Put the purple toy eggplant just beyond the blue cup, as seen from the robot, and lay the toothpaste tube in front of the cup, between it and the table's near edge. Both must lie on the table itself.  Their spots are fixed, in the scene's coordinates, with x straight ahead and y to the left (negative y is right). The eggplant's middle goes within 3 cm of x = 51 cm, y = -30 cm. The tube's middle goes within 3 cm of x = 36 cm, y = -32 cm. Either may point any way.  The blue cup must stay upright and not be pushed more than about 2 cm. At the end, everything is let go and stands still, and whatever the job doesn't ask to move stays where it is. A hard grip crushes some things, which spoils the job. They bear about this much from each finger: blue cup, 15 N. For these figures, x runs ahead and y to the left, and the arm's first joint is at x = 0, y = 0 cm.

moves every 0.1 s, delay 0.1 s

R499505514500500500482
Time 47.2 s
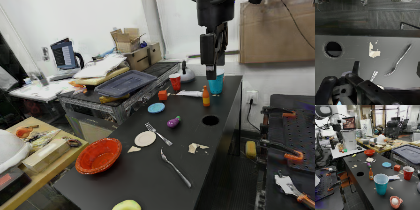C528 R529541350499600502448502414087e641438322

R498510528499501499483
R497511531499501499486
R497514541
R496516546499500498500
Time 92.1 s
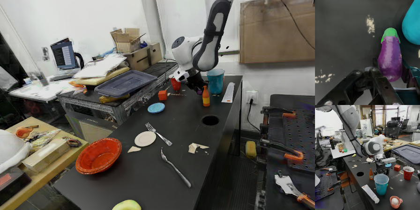C528 R542610462529591530576497435035e577464387

R498503504503500502490
R498503504503500502490
R499503503502500502490
R500503502
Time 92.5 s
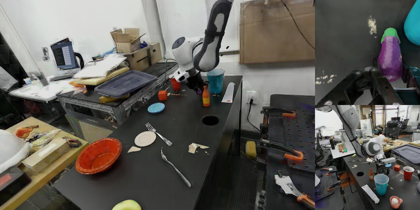C528 R542610463528591531576499435035e577464387

R500501500
hold
hold
hold
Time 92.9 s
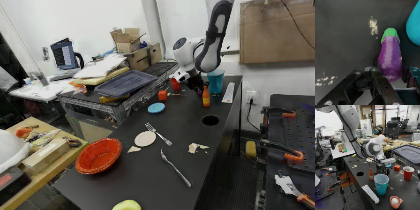C528 R541611463527591532576500435035e577465387

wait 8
R501499500500500500525
R501499500500500500525
R501499500500500500525
R501499500500500500517
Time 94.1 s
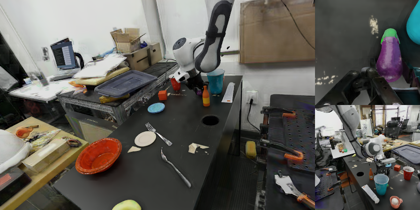C528 R541611463527591532576500435052e577465387

R501499499500500500507
hold
hold
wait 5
R498487497
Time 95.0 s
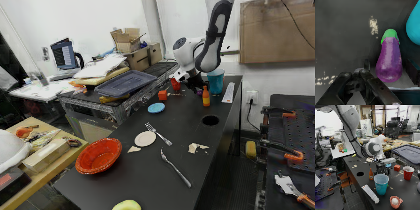C528 R541611463527591532576500435059e577464387

R496473495
R492454493
R490439489
R489429486
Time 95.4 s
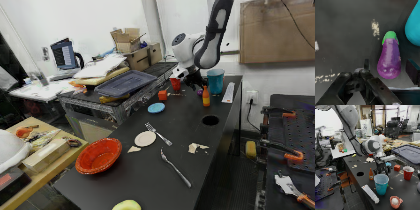C528 R539602464526590534576502435059e579459383

R488425483
R490431483497499498500
R491440484497499498500
R496462487497499499500
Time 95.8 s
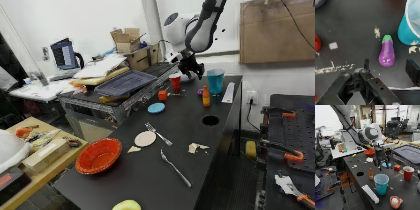C528 R535580461527590535576503435059e585450375

R499482490496499499500
R501497493496499499500
R502504494496499499500
R500504496496499499500
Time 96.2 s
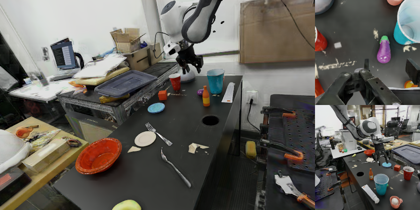C528 R535575459527590535576503435059e588447371

R499503497496499499500
R498502499497499499500
R498501500
R498500502
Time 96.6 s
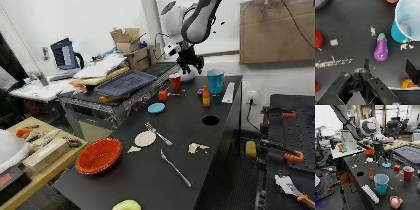C528 R535576458527590533577500436059e588447371

R498500504
R499500505
R499501504
R499502502
